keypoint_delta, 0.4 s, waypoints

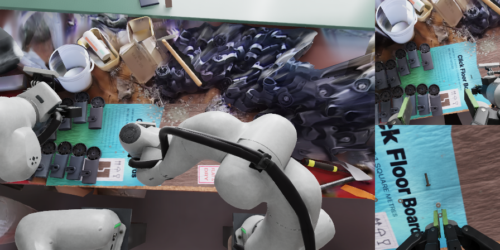R -180 1103 259, 0 100 0, 100 0 -2, 8. L -385 741 327, 2 89 46, 100 1 -6, 87. Camera 1141, -1 94 35, 100 1 0

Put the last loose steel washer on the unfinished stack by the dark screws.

R498508506508499499492500500
